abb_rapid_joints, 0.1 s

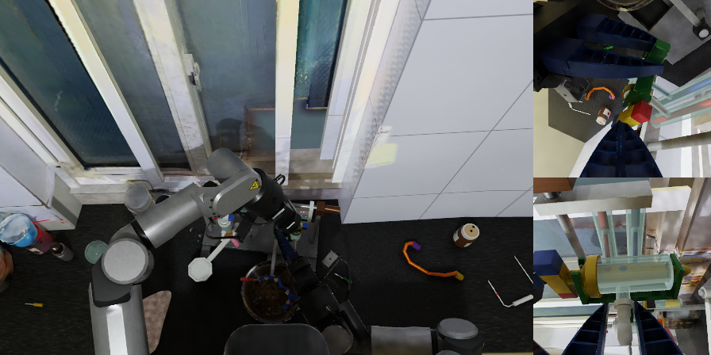R joints -35 -56 77 -126 -114 -58 -71, 415 -43 244, 90 44 2, 0 4 -100, 26. L joints -109 38 -82 -66 -51 -67 100, 428 -91 309, -5 -50 -87, 84 45 -31, 0. Camera 45 -24 1316, 45 1 -89, -1 -100 -2
T_ROB_R: MoveAbsJ [-35.1,-55.8,77.4,-125.7,-114.3,-57.8,-70.9], vmax, fine, tool0;
T_ROB_R: g_MoveTo 25.5;
T_ROB_L: MoveAbsJ [-108.8,38.0,-82.0,-65.9,-51.0,-66.7,100.3], vmax, fine, tool0;
T_ROB_L: g_MoveTo 0.0;

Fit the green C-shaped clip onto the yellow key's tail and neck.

T_ROB_R: MoveAbsJ [-35.1,-55.8,77.5,-125.7,-114.3,-57.7,-70.7], vmax, fine, tool0;
T_ROB_R: g_MoveTo 27.3;
